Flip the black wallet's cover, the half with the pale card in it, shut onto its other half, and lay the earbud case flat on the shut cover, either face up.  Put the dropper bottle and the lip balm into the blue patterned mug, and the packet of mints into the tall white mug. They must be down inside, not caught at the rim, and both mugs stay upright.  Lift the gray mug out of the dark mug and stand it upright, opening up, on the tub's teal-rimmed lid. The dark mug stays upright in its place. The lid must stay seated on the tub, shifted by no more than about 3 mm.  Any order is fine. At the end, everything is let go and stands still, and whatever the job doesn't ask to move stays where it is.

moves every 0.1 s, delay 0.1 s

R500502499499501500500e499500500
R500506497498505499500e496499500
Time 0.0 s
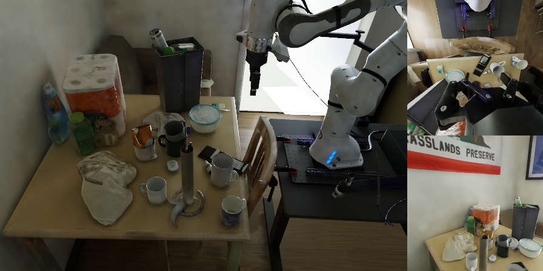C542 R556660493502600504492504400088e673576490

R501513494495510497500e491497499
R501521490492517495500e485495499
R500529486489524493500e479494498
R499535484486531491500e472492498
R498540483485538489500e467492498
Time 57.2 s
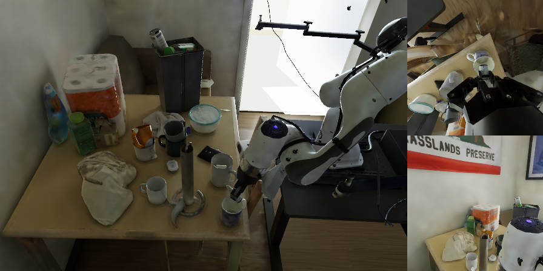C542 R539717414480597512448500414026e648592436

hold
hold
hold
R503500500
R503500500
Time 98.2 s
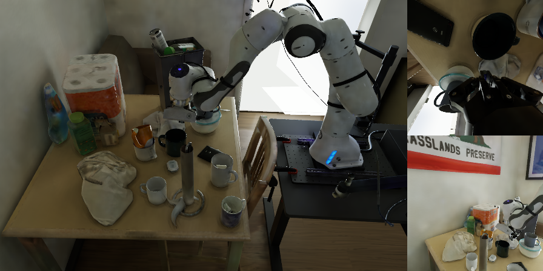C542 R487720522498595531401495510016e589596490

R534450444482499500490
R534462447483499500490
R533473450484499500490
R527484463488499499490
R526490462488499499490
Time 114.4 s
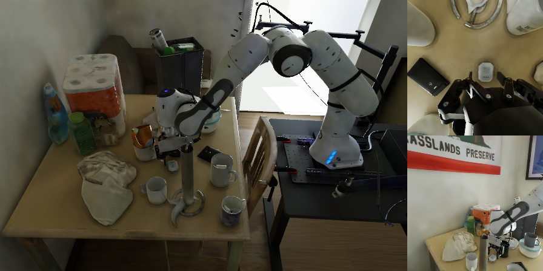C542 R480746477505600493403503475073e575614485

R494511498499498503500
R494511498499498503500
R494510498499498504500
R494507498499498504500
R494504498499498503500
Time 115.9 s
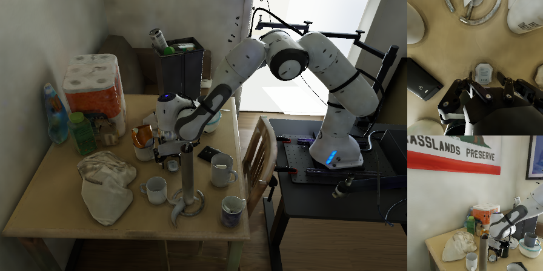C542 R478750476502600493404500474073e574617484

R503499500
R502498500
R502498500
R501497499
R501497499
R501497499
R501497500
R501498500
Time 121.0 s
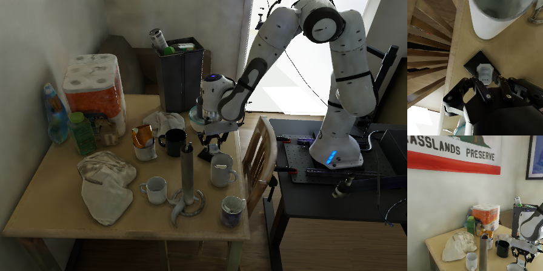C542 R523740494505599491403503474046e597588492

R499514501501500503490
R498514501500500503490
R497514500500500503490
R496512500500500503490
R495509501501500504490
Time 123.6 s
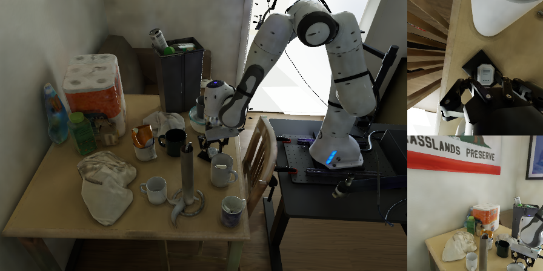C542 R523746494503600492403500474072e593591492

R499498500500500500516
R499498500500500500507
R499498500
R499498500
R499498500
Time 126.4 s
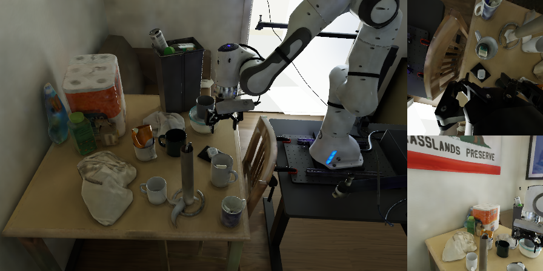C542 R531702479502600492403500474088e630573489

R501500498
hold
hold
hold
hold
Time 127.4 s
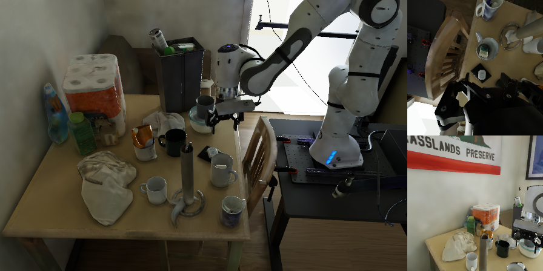C542 R531702478503600492403500474088e630573489

hold
hold
hold
hold
hold
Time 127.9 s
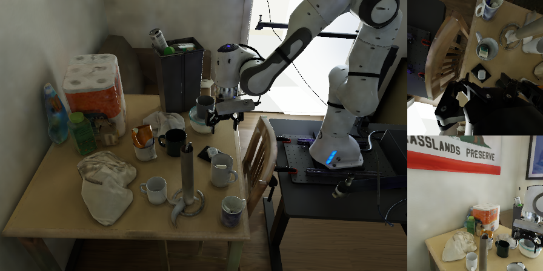C542 R531702478503600492403500474088e630573489

hold
hold
hold
hold
hold
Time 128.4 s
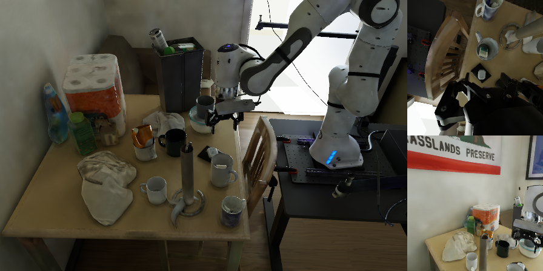C542 R531702478503600492403500474088e630573489

done
